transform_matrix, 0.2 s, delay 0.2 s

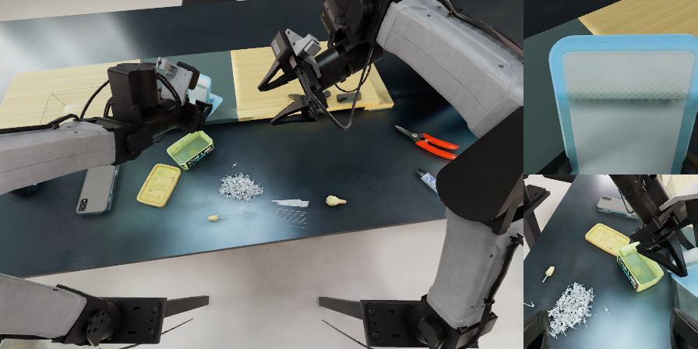R 373 -15 192, -22 85 -47, 95 30 10, 78. L 465 162 94, 79 -34 -51, -42 -91 -5, 59. Camera 59 -3 518, 44 1 -90, 1 -100 -1
right matrix: -0.226 0.948 -0.223 0.373 0.422 0.302 0.855 -0.015 0.878 0.099 -0.469 0.192; gripper: 0.078
left matrix: 0.448 -0.422 0.788 0.465 -0.253 -0.905 -0.341 0.162 0.857 -0.046 -0.513 0.094; gripper: 0.059

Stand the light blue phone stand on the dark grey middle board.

left matrix: 0.442 -0.001 0.897 0.521 -0.016 -1.000 0.006 0.189 0.897 -0.017 -0.442 0.075; gripper: 0.018
